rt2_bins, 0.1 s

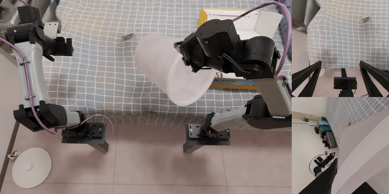R 163 -99 991, 65 52 -56, -38 -42 -83, 10. L 270 357 827, 46 1 -89, 2 -100 0, 90. Camera -212 -4 1470, 39 1 -92, 1 -100 0

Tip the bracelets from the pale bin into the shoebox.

0 127 130 126 128 129 129 255 128 128 128 128 128 128 0
